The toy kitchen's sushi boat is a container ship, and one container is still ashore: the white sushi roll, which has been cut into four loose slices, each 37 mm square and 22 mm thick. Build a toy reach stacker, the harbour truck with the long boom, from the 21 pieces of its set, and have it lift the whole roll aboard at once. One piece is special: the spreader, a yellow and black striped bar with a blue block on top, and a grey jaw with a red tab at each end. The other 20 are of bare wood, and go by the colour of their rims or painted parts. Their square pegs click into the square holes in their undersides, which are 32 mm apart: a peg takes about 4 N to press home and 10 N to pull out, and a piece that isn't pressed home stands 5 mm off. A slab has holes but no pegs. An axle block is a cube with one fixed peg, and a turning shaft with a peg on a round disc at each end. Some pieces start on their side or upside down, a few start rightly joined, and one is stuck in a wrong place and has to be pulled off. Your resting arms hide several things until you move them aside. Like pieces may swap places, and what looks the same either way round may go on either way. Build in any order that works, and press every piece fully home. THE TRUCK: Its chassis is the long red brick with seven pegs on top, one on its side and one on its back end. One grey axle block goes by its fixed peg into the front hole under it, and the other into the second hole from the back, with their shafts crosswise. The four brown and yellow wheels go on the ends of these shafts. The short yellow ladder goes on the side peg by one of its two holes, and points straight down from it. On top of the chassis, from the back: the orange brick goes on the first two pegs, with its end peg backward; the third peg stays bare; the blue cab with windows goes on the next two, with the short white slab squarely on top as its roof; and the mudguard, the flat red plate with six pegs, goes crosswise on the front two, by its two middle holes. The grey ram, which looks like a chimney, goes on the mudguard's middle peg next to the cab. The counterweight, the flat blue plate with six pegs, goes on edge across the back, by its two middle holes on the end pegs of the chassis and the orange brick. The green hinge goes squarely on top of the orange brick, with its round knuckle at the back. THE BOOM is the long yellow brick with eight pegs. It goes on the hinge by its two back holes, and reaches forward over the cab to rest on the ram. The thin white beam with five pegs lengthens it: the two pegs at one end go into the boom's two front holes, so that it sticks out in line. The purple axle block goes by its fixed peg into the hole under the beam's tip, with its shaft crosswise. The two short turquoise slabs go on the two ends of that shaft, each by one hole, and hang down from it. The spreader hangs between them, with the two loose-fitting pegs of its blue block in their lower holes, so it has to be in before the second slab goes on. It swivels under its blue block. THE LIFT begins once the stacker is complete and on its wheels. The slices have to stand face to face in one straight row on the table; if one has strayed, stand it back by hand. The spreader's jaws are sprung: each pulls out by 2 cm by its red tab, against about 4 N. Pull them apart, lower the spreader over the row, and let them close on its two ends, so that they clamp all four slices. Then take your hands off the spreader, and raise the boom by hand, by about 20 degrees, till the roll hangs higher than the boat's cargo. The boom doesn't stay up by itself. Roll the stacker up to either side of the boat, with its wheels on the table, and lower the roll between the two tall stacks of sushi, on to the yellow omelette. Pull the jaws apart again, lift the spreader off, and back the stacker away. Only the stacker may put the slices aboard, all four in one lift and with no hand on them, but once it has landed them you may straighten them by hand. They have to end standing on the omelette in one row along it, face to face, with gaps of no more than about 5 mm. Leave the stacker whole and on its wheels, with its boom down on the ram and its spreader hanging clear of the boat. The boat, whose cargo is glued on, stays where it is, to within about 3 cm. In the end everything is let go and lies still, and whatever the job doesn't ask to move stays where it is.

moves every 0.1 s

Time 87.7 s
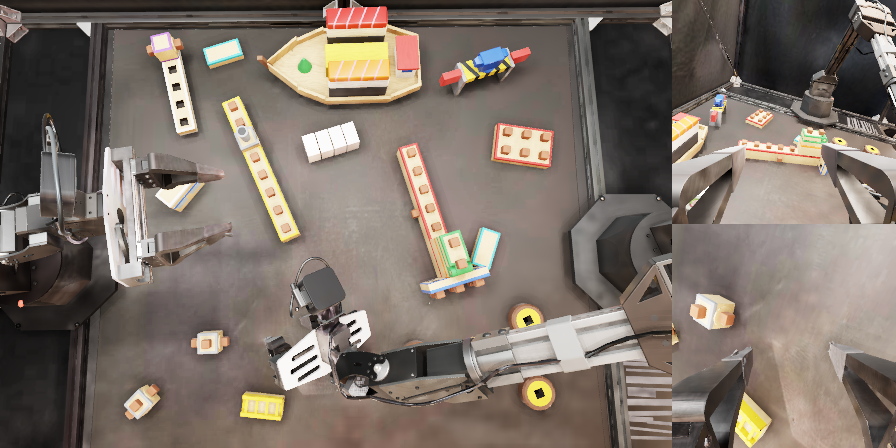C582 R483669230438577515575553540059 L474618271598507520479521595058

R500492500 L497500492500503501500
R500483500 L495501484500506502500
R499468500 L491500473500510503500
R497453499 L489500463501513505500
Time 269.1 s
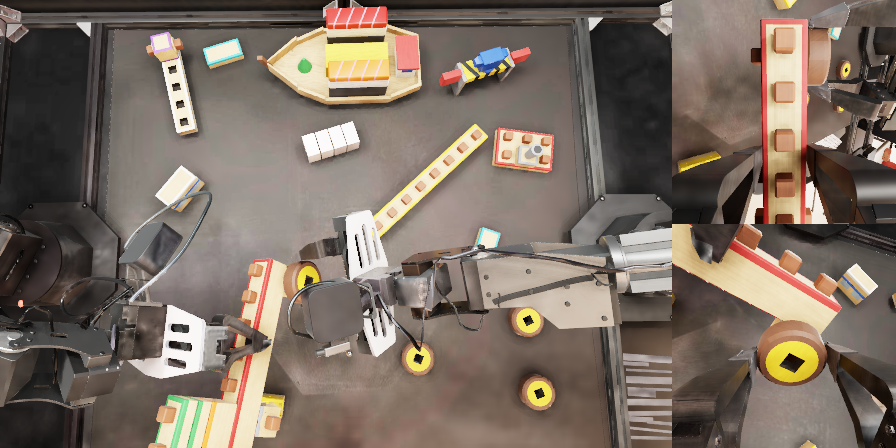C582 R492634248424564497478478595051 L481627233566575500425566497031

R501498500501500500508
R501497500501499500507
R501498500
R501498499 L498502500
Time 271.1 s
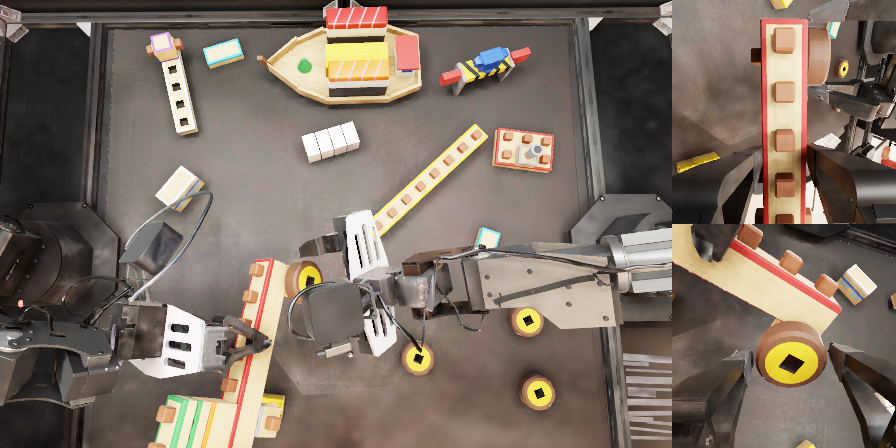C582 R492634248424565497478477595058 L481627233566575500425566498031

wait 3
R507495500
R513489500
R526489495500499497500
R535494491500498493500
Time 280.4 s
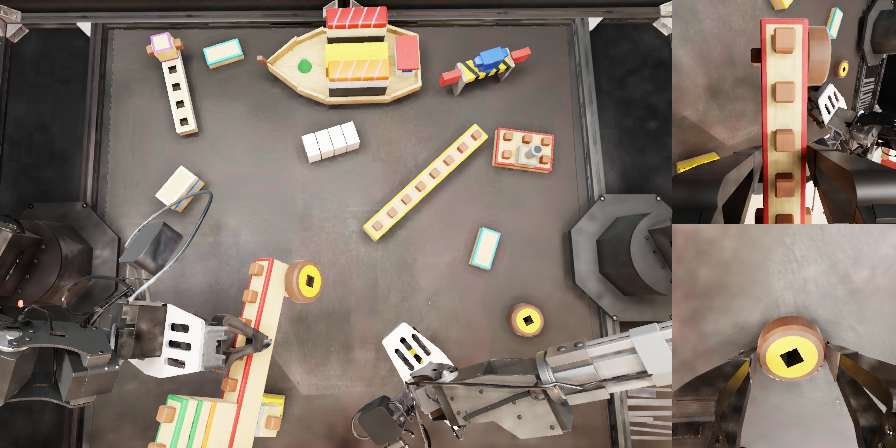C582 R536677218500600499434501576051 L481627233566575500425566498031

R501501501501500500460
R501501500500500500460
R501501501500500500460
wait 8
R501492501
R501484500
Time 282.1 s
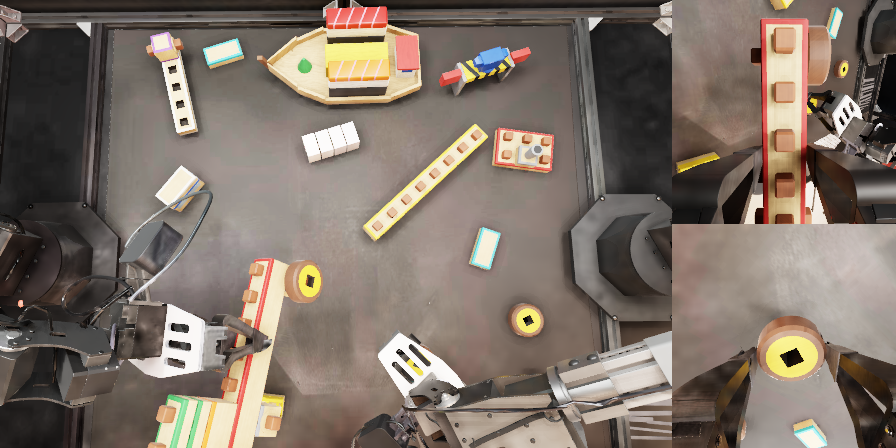C582 R535667218502600507426497567051 L481627233566575500425566498031

R480461495509480504490
R480465496510480503490
R480469496510480504490
R482472497510479504490
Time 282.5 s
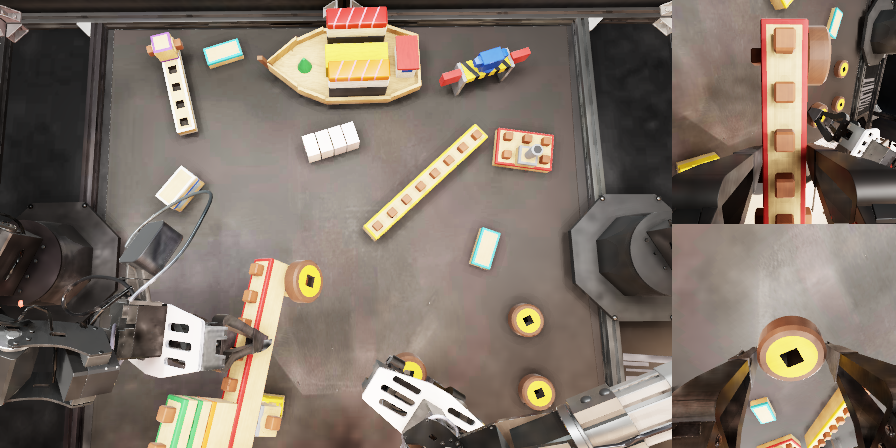C582 R529656217495598518412487546051 L481627233566575500425566498031

R483475497510479504490
R483475497510480505490
R482475497509480506490
R482475497509480507490
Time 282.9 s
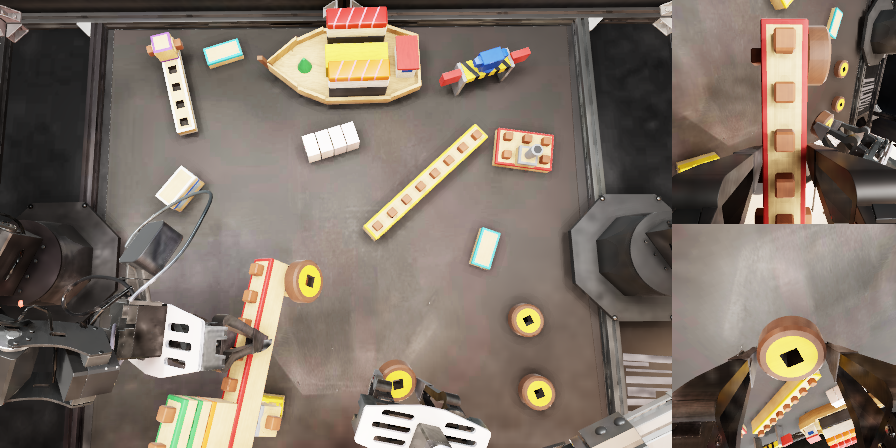C582 R524649216485595527404479520051 L481627233566575500425566498031

R482475497508480507490
R483474496508480508490
R482471496507480509490
R482468496506480510490
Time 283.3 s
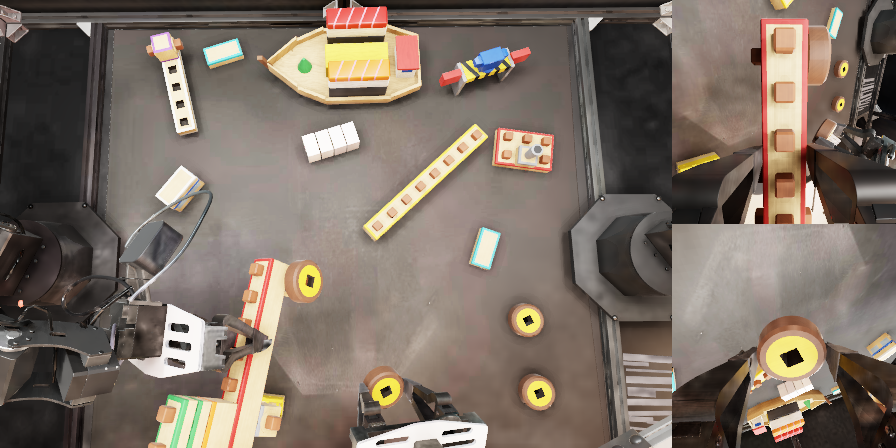C582 R519644215471591531404472494051 L481627233566575500425566498031

R482467497505480511490
R482467497505480512490
R484469497505480511490
R484470497505480511490
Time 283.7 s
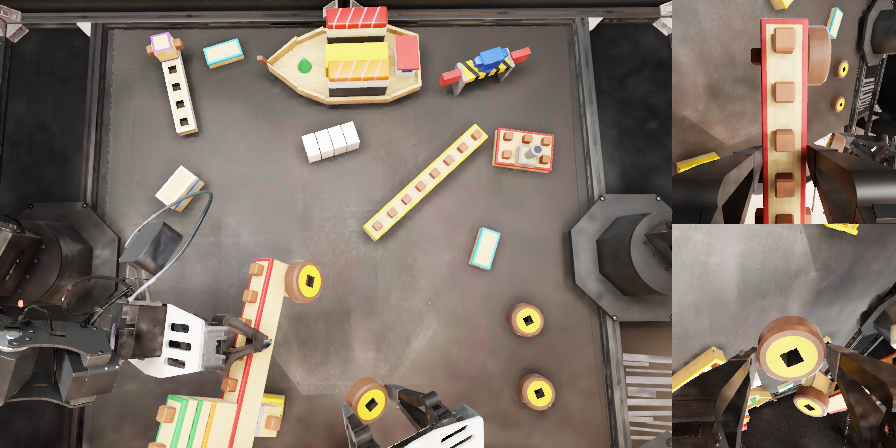C582 R513635213454584527413462469051 L481627233566575500425566498031

R484470498504480511490
R483469498504480511490
R482468498503481512490
R481468500502481512490
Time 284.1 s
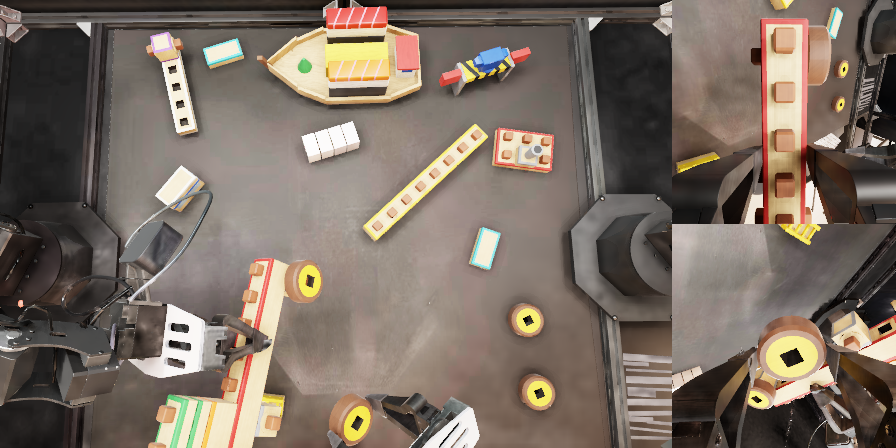C582 R507627210438577516429454446051 L481627233566575500425566498031

R478466501501481512490
R475465503501482512490
R474476504500486510490
R475485504500491508490
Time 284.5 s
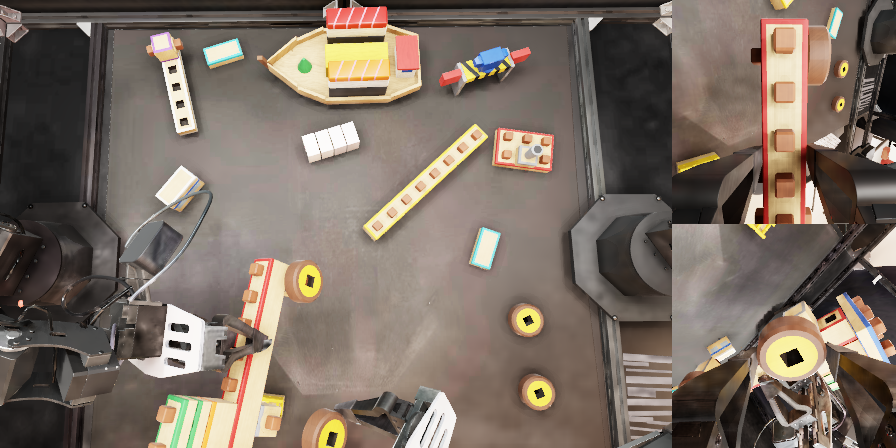C582 R500620209428569502448448432051 L481627233566575500425566498031

R478490503499494506490
R482493503499496505490
R486497503500498503490
R488500505
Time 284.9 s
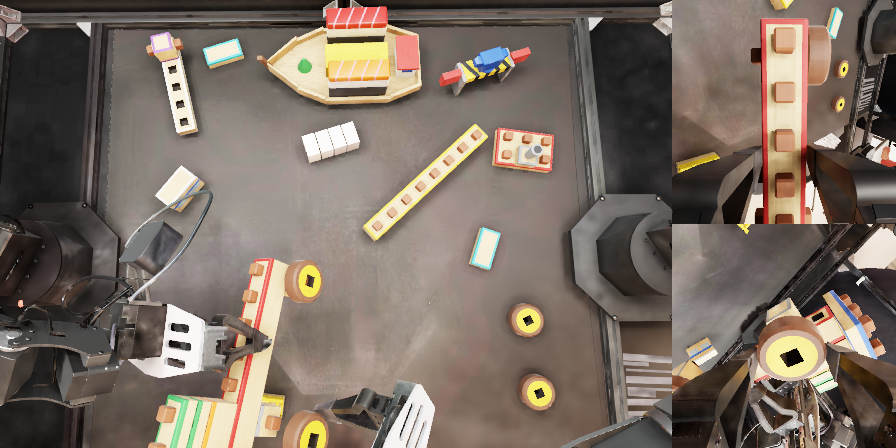C582 R496620208425567498454446430051 L481627233566575500425566498031

R489501505
R489500504
R489500505
R490500505
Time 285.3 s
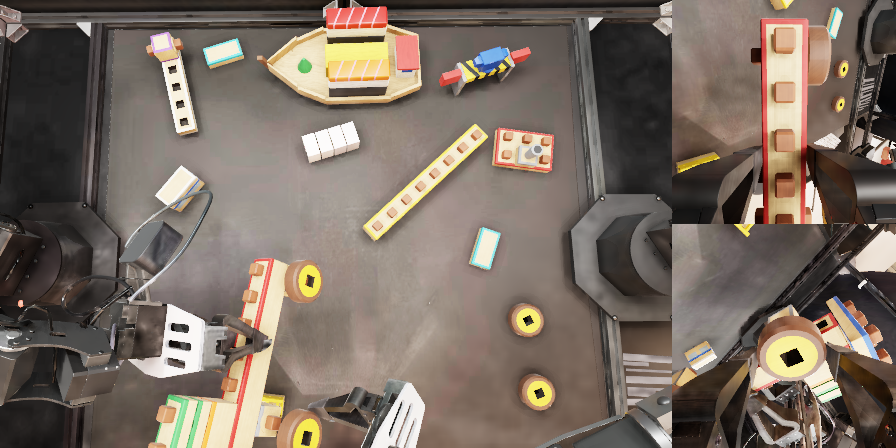C582 R494622208426567498454446429051 L481627233566575500425566498031

R491498506
R493495506
R494494506
R494493505
R494493505
R494493505
R495493505
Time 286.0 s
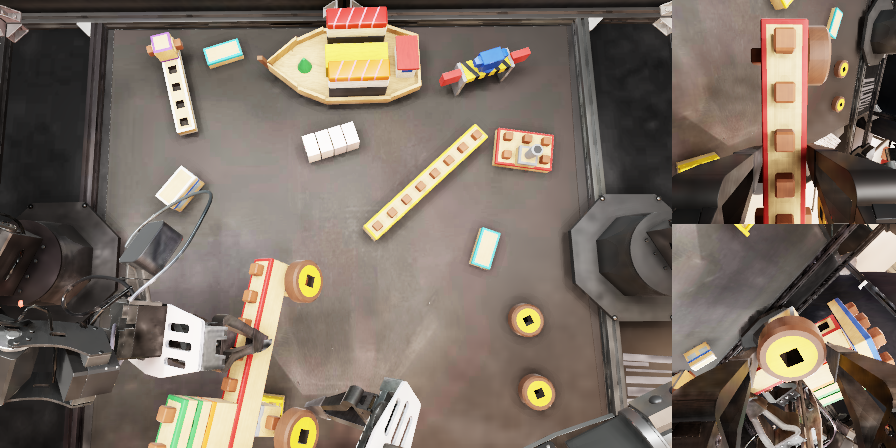C582 R493623208425567498454446429051 L481627233566575500425566498031

R495493505
R496495505
R496495504
R496495504
R497496504
R497496503
R497496503
R497496503
R497496503
R496497504
R495498505500500501490
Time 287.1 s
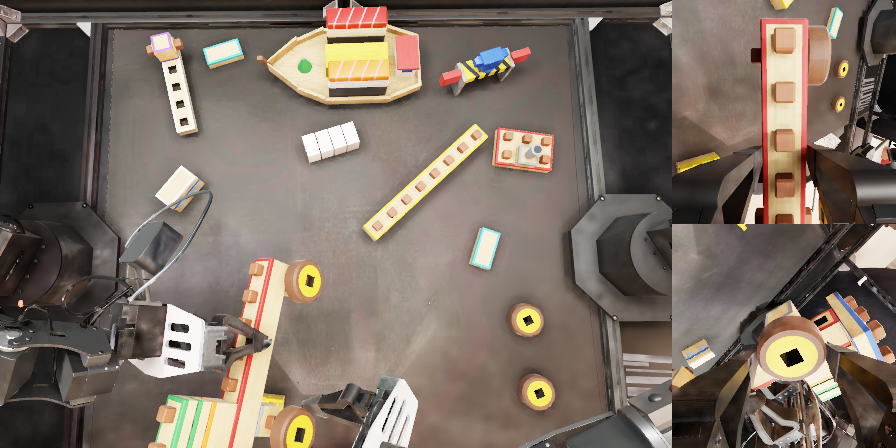C582 R492622209425566498454446429051 L481627233566575500425566498031

R495500504501499501490
R496500504
R496500503502498500490
R496501503
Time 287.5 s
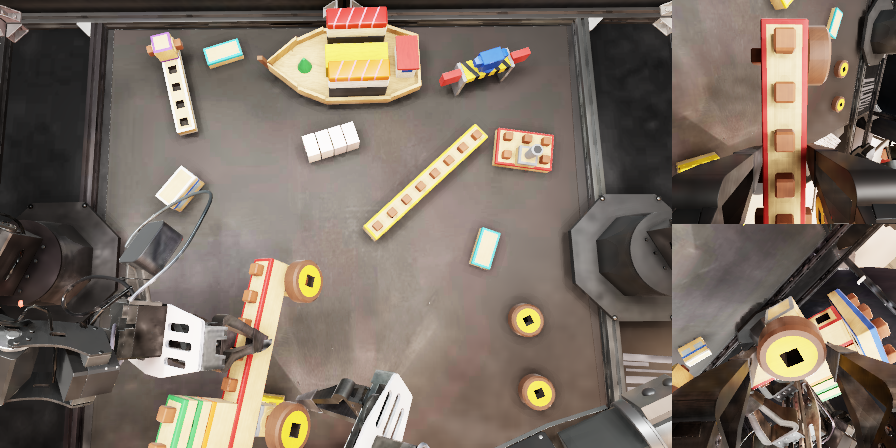C582 R491622210424565498456447428051 L481627233566575500425566498031

R497501502
R498499502
hold
hold
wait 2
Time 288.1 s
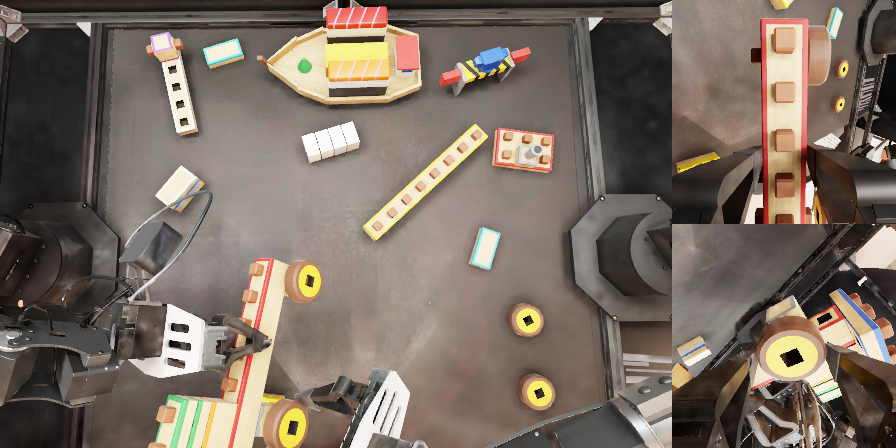C582 R490622210425566498456447427051 L481627233566575500425566498031

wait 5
R500501499
R500501499501499501490
R500502498
R500503498
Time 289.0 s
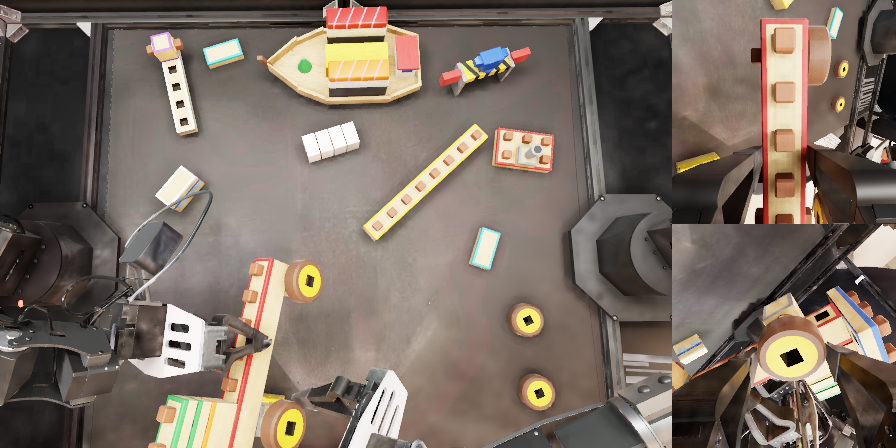C582 R490621210424565498457447427051 L481627233566575500425566498031

R501505498
R501506497501499500490
R501505498
R502505498
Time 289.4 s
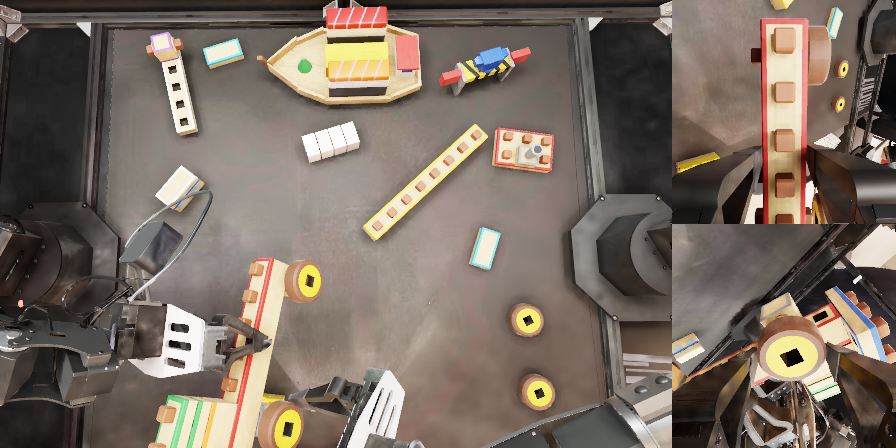C582 R489621210423564498459447426051 L481627233566575500425566498031

R503506498
R503506498
R503505498
R503506499
R503505499
R502505499
R502505500
R502505499
R502504499
R502503499
R502504499
R502503499
R502504499
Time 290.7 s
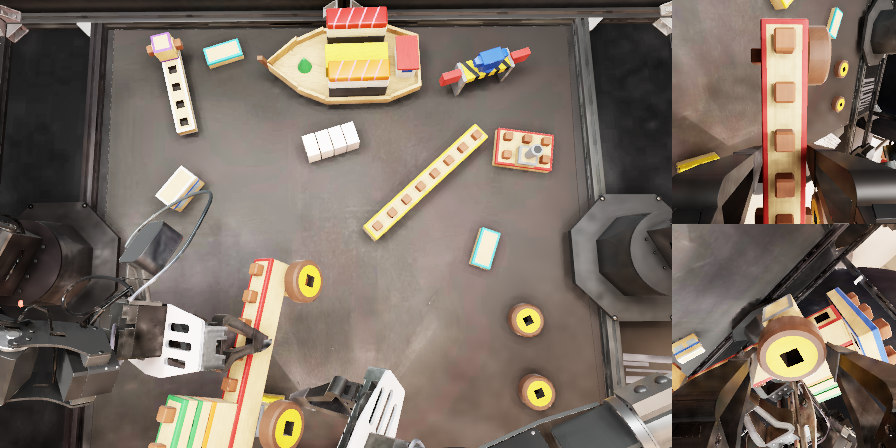C582 R489622210423564498458447426051 L481627233566575500425566498031

R502503500
R501502499
R501501499
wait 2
R503500498
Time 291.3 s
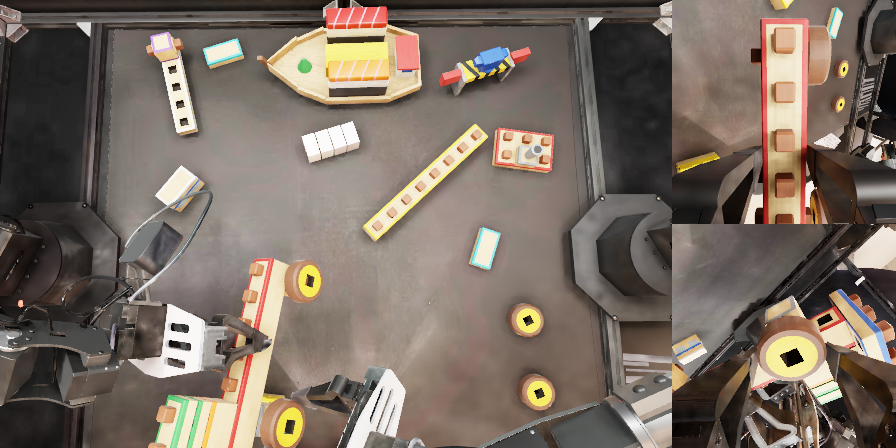C582 R489623210424564498458448426051 L481627233566575500425566498031

R505500497
R505499497
R503497496
R502496497
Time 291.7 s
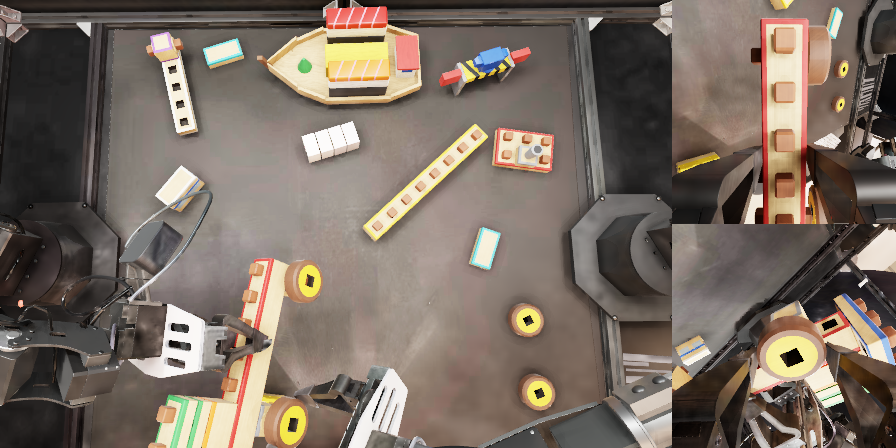C582 R490624210424565499457448426051 L481627233566575500425566498031

R500497497
R500497497
R499497497
R499497497
R499497497
R499497497
R499497497
R499497497
R499497497
R499497497
R499498497
R500497498
R500498499
R500498499
R500498499
R501495499501499500490
R502492499501498500490
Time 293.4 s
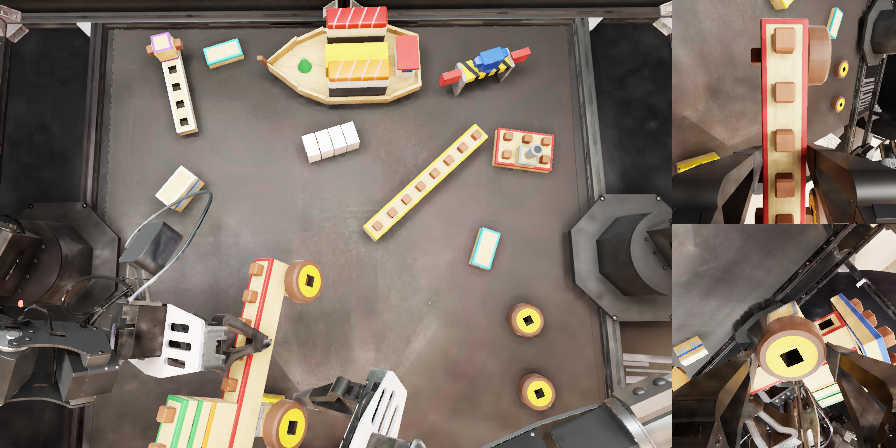C582 R490624210424565498458448426051 L481627233566575500425566498031

R502494500
R501494500
R500495500
R499495501
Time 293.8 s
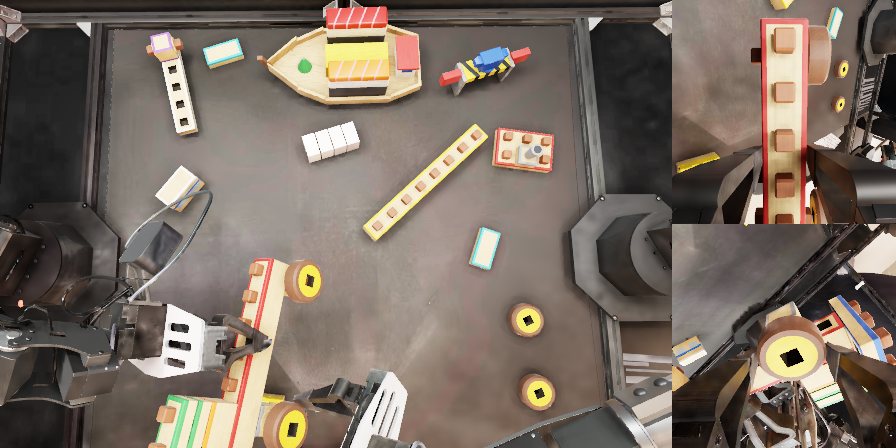C582 R490623209424565498458449425051 L481627233566575500425566498031

R499497501
R499499501
R499499501
R499499501
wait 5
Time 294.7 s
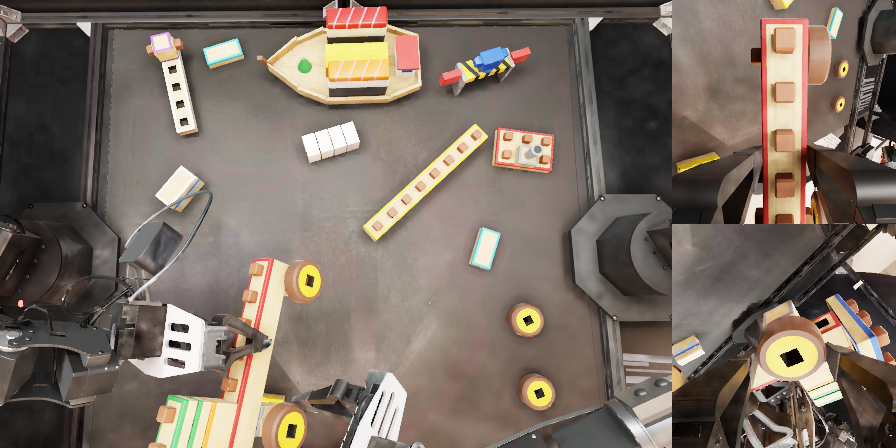C582 R490623209424565497459449425051 L481627233566575500425566498031

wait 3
R499500503
R499502503
R499502502
R498502503
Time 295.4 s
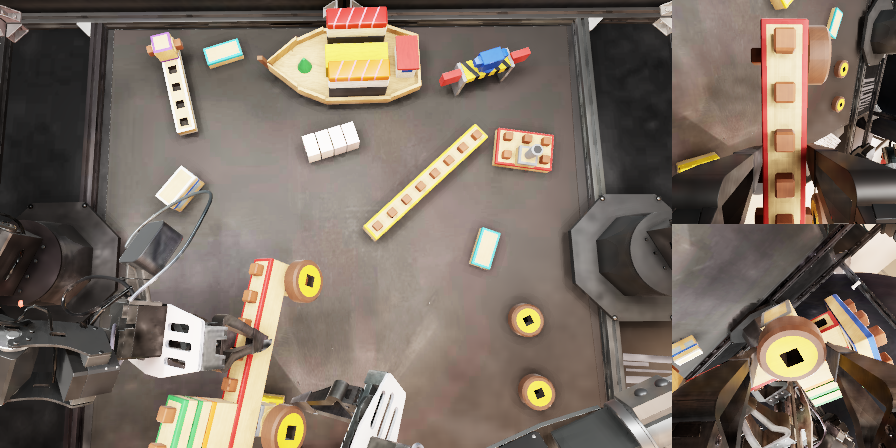C582 R490623209424565497460448424051 L481627233566575500425566498031

R498503503
R497503503
R498503503
R497502503
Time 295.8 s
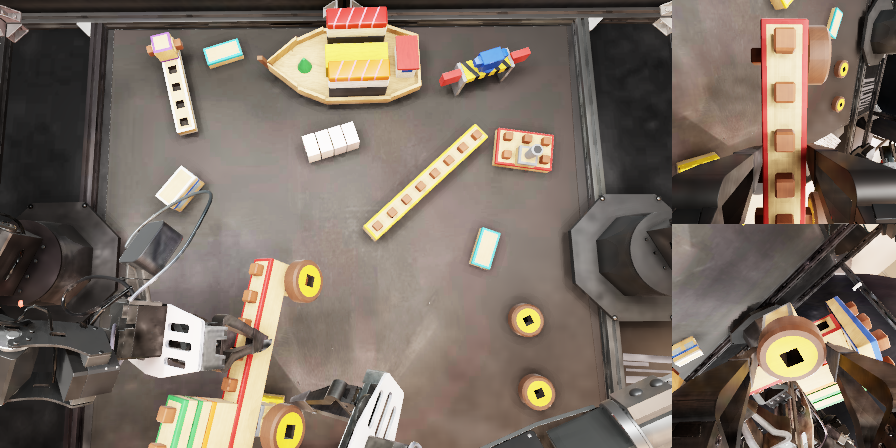C582 R489623209424565497460449424051 L481627233566575500425566498031

R497502504
R498501504
R498502504
R498502504
R498502504
R498501504
R498501504
R499502503
R499503504
R499503504
R499502504
R501500504
R504499504
R506496504
R508495504
R508494503501500500490
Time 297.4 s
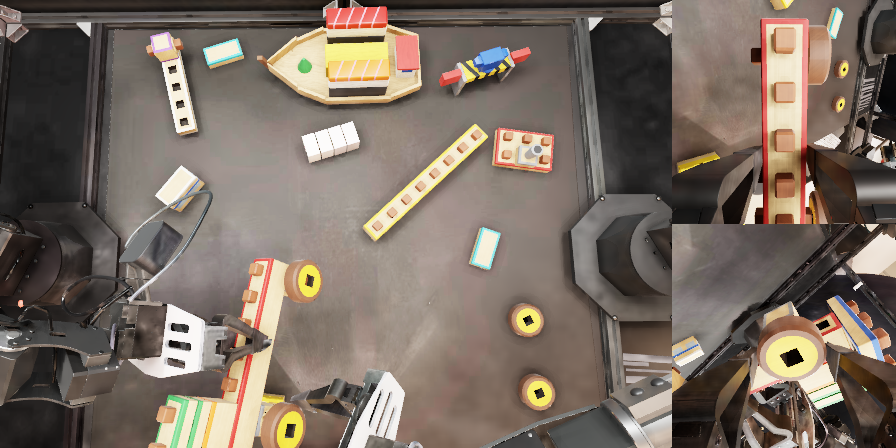C582 R490623209424565497459449424051 L481627233566575500425566498031

R508494502502500500490
R507495502
R506496501
R506496500
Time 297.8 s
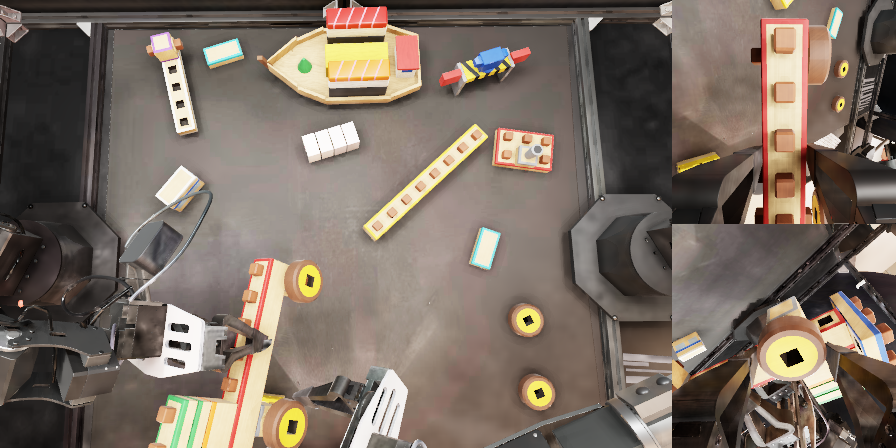C582 R490623210424565499459450424051 L481627233566575500425566498031

R505496500
R505497499
R505496499
R505496499
R505497499
R505496499
R504497499
R503498498
R502499498501499500490
R502500498
R502499497
R502500498
R502499497
R502500498
R502499497
R502500498
R502499497
R502500498
R502499497
R502500497
R501501496
R501501496
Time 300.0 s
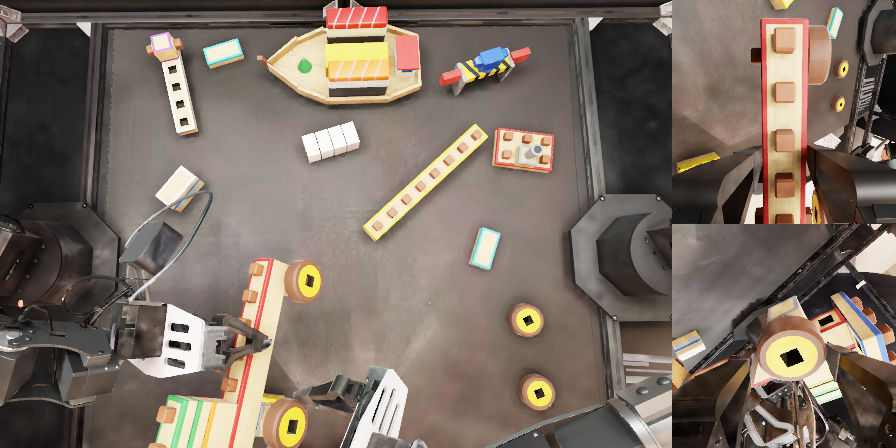C582 R490623210424565499459451423051 L481627233566575500425566498031

R501501495
R501500495
R501500495
R501499495
R502500495
R502500495
R502500496
R502500496
R502500495
R502500496
R502500496
R502500496
R502501496
R502500496
R502500496
R502500496
R502500496
R502500496
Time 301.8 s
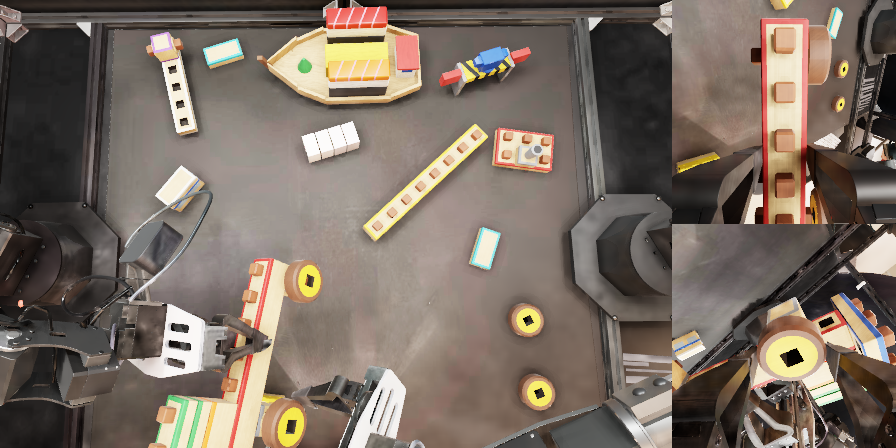C582 R490623210424565499459451423051 L481627233566575500425566498031

R502500496
R501500497
hold
hold
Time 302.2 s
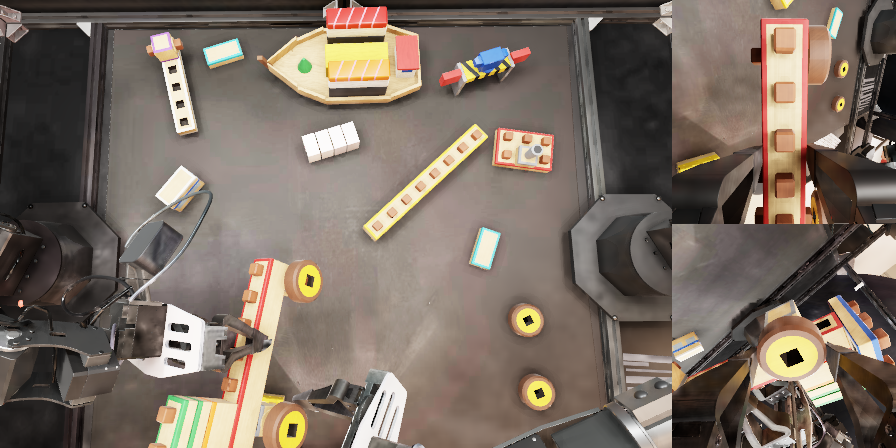C582 R490623209424565498459451423051 L481627233566575500425566498031

hold
R502499500
R502498501
R502498501
R502498501
R502499501
R501499501
R500500501
R499501501
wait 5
R500501502
R500501502
hold
R501500503
R502499504
R502499504
R502499503
R501498503
R500499503
R499500503
R499501503
R499501504
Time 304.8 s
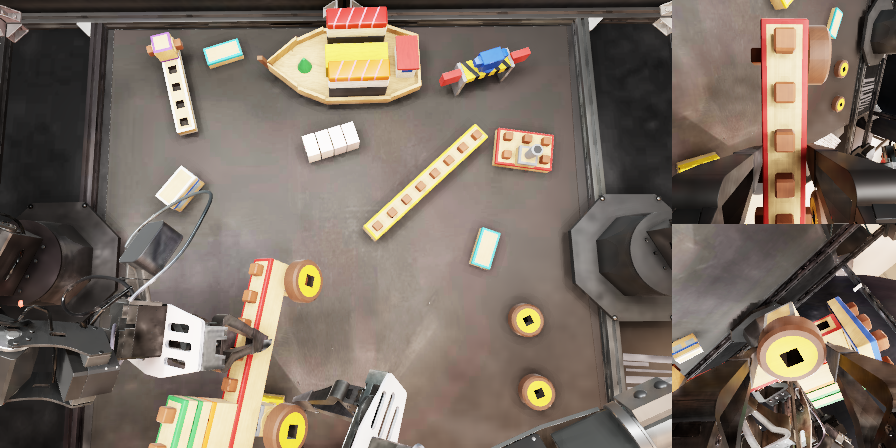C582 R490623209424565498460450423051 L481627233566575500425566498031

R499501504
R499501504
R499501504
R499501504
R499501504
R499501504
R499501503
R500501503
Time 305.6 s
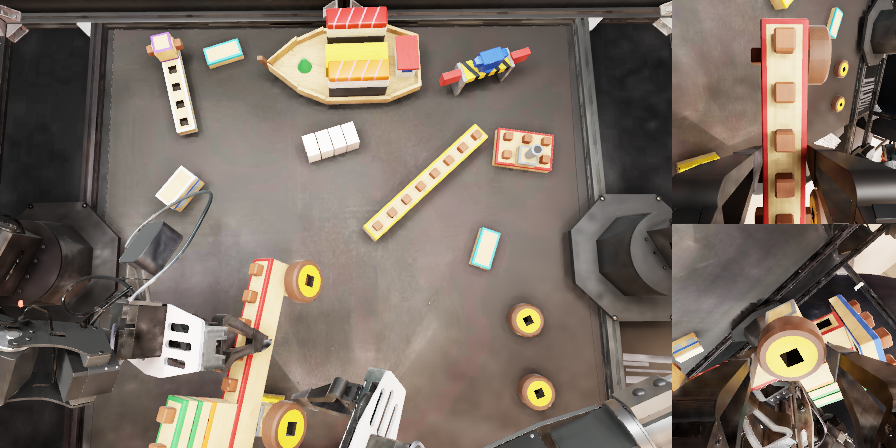C582 R490623210424565498459450423051 L481627233566575500425566498031

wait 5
R500501500
R499502500
R498502500
R498502500
R498502500
R498502500
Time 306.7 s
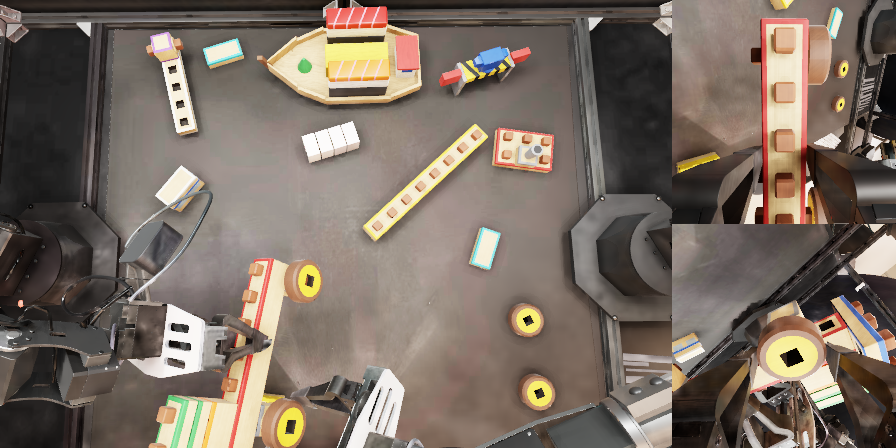C582 R489624210424565498459451423051 L481627233566575500425566498031

R498502500
R498502500
R498502500
hold
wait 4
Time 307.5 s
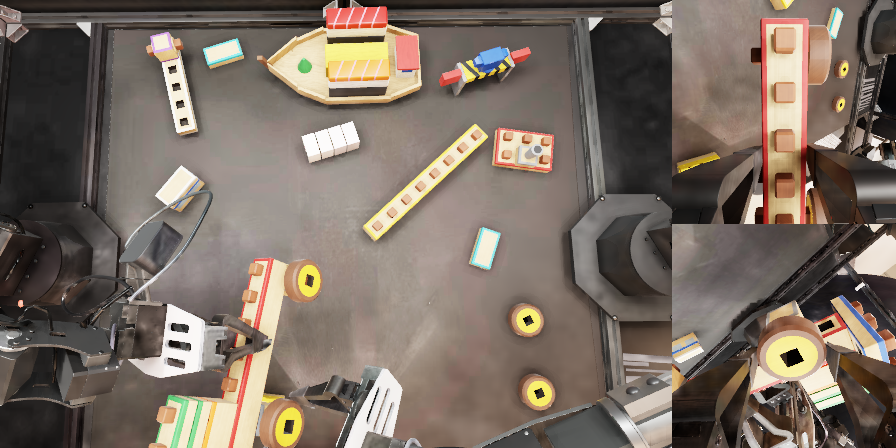C582 R489624210424565498460451423051 L481627233566575500425566498031

hold
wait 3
R499501500
R497502500
R497503500
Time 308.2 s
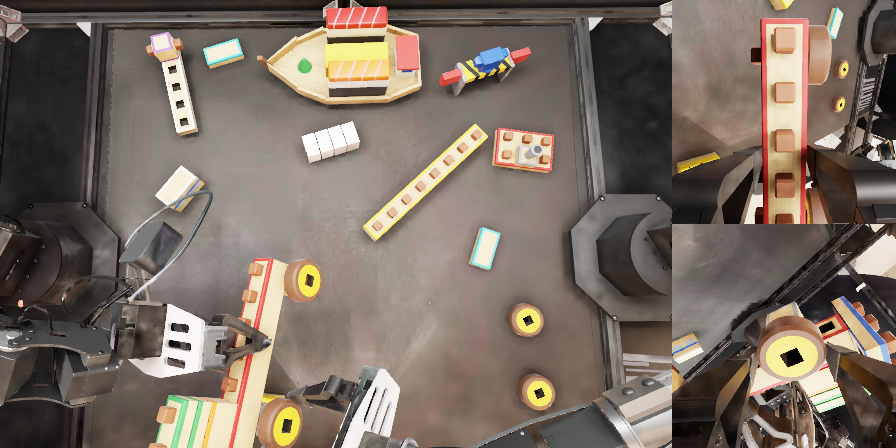C582 R488625210424565499459451423051 L481627233566575500425566498031

R496503500
R496503500500499500490
R495503500
R495504500
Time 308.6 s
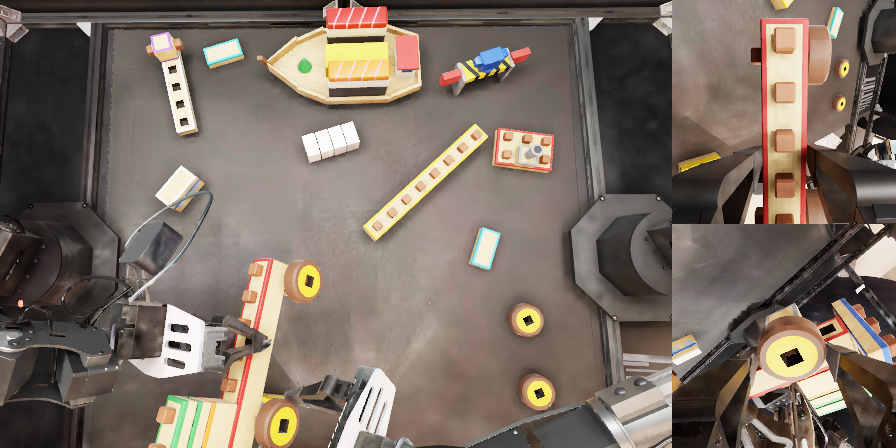C582 R487625210424565498460451422051 L481627233566575500425566498031

R495504501
R497502501
R497501500 L501498500
R498501501 L502498500
R498501501 L501499501
R498501501 L502499501
R498501501
R498501501 L502499501
R498501501
R498501501 L502498500
R498501501
R500500501
R501498501
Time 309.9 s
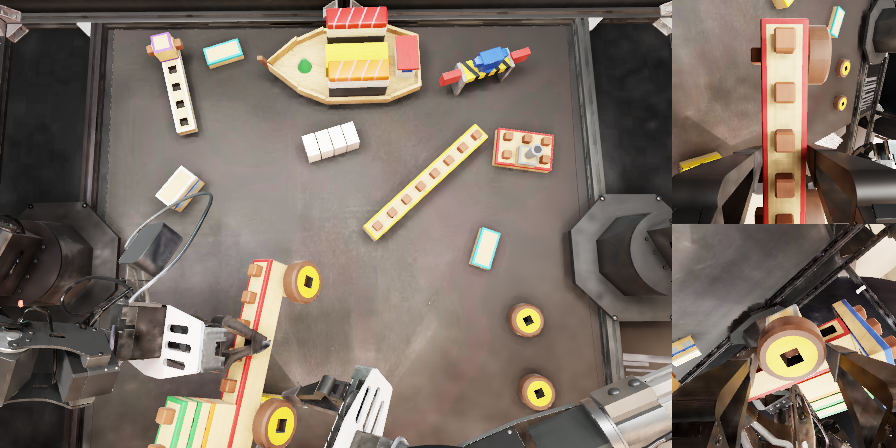C582 R487626210424565498460451422051 L481627232566575499425566499031

R501499501500500501514
R501499501500500501509
R501499501499500501507 L502499501
R502500501
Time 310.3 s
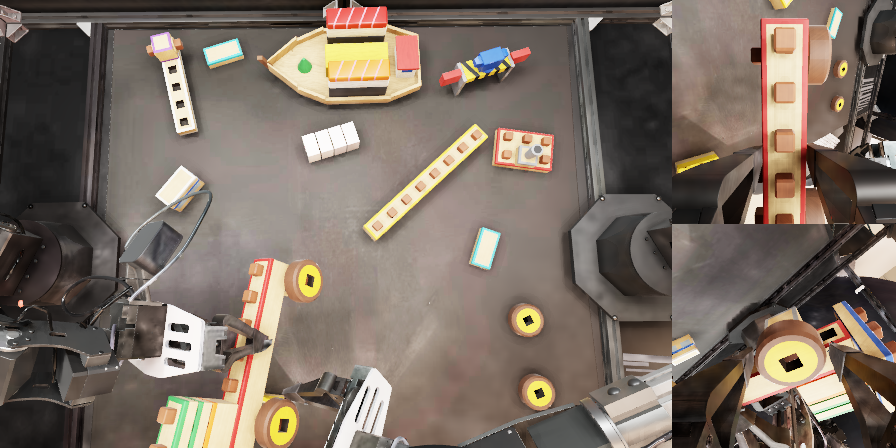C582 R487626209424565498461452422058 L482627233567575500425567497031

R502499500
R502498502
R501498502
R502498501
R502498501
R502498501
R502498501
R501497501
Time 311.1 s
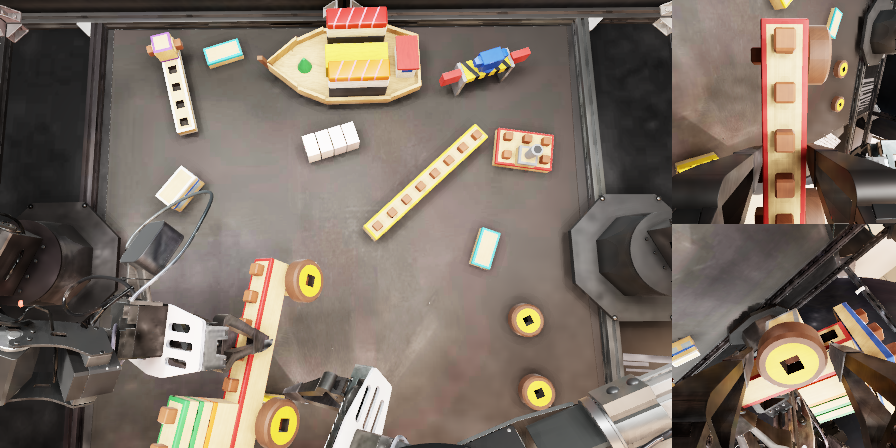C582 R487627209424565498461451422058 L482627233567575500425567498031

R501497501
R501496501
R501496500
R501496500
R501496501
R501496500
R507491500
R513486500
R525481502500501499500 L499499503506505500490
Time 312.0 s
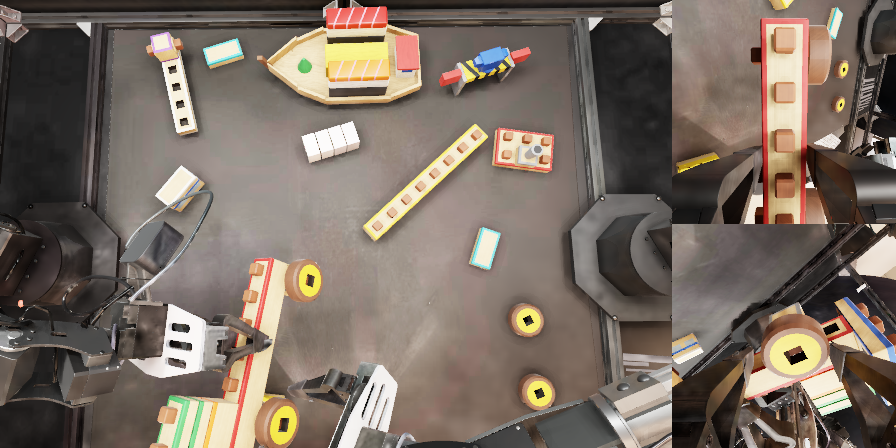C582 R489625211424565499460451423058 L482627233566575500425566499031

R535480501500501498500 L498498506513510501490
R542490501500502495500 L498498505514511501490
R544501501499502493500 L499497505513510501490
R542508502499502492500 L499498503512509501490
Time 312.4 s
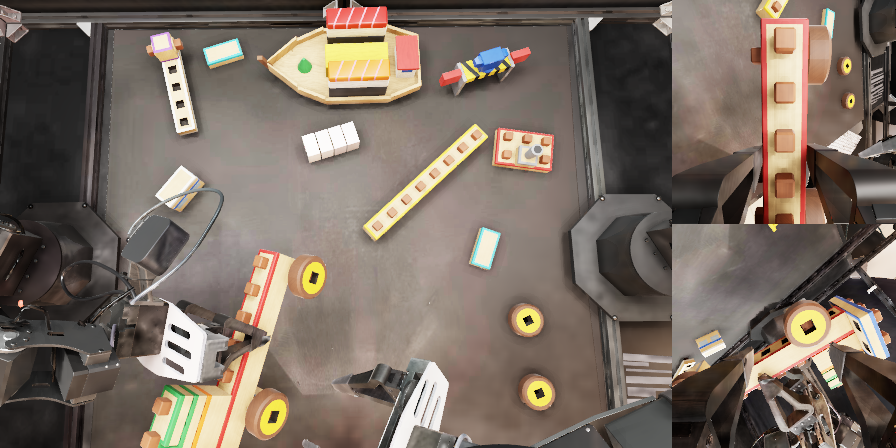C582 R502622214428570501454454424058 L481626235565576504425563519031

R541512504500503491500 L499499502512509501490
R541514505500504491500 L499499502512509501490
R541516504499504490500 L499499501511510501490
R540516504499505489500 L499499501512510501490
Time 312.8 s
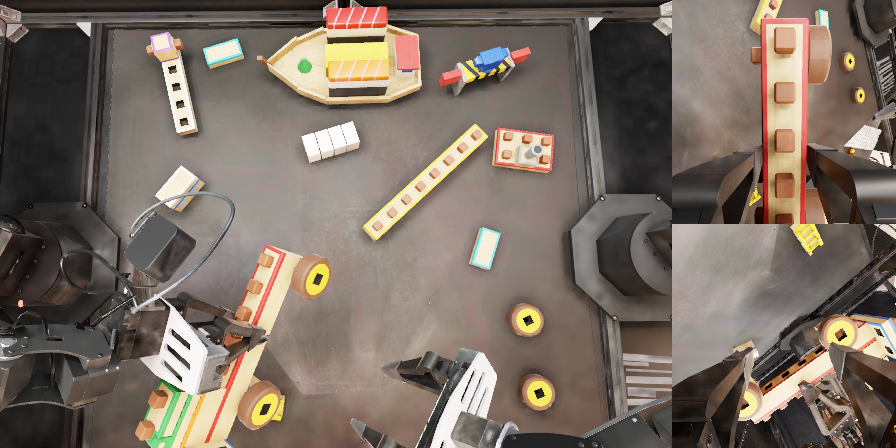C582 R515627217437577505445459428058 L481626237564576508427558536031

R541517505499505488500 L499499501512509502490
R540518505499505488500 L499498501512509502490
R540518505499505488500 L499498501511510502490
R541519505498505487500 L499499501512510502490
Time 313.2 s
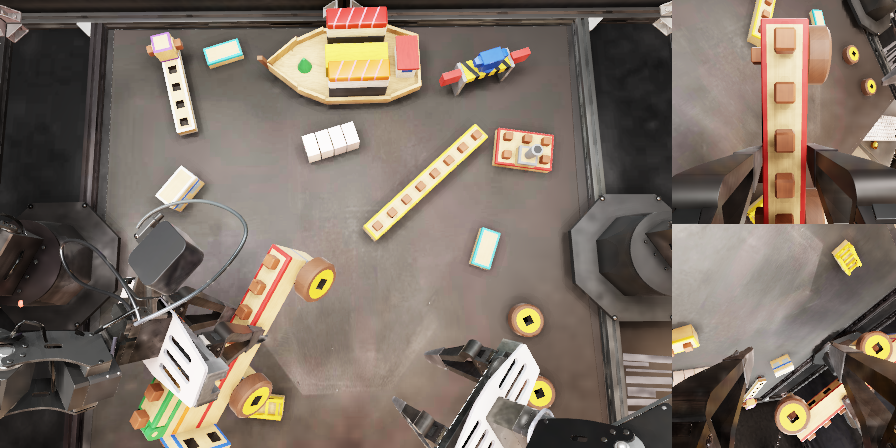C582 R528633220449586507434467433058 L480626238563577511430549552031

R540519505498506487500 L499499501511509501490
R540520505498506486500 L499498501511510502490
R541520506498506486500 L499498500512510502490
R541519506497505487500 L499499501512509502490
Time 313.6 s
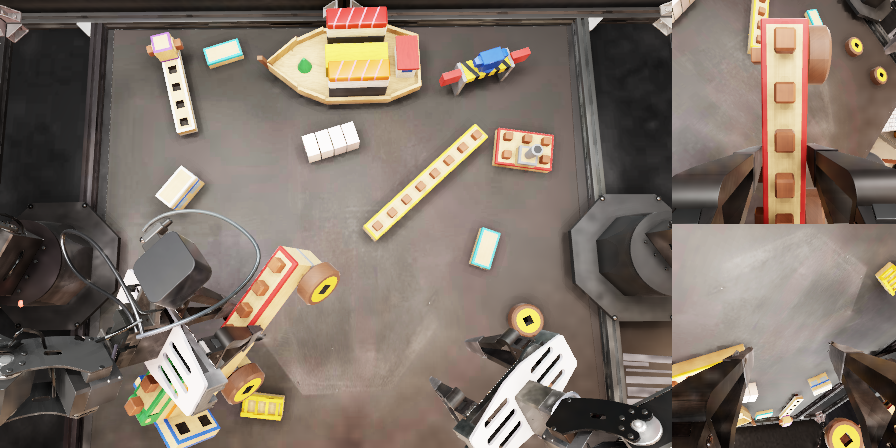C582 R541639224463593508424475439058 L480626239562577515436539566031

R541520506497505487500 L499499500512510502490
R541521506497506486500 L499498501512510503490
R540520507497506487500 L499498501511509503490
R541520508497506487500 L499498501511509503490
